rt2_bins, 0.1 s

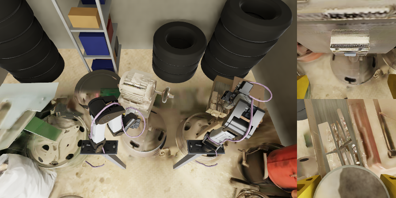R 280 -508 1240, 44 -31 -84, -58 -81 0, 68. L 215 144 1118, 69 -17 -70, -29 -96 -5, 94. Camera -199 35 2120, 48 -1 -87, -1 -100 1

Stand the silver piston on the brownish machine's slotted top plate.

0 129 117 127 127 127 122 183 128 128 128 128 128 128 0
